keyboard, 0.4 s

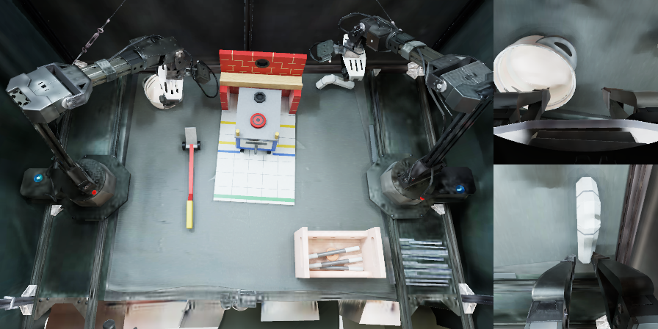R 330 888 613, -1 100 -2, 1 2 100, 18. L -247 876 525, -27 96 -6, 20 0 -98, 62. Camera 965, 1 95 33, 100 -1 0

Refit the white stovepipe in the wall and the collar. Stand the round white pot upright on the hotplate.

R> a1 f2 w2 i1 z38 L> a5 f6 w1 e3 l1 x20
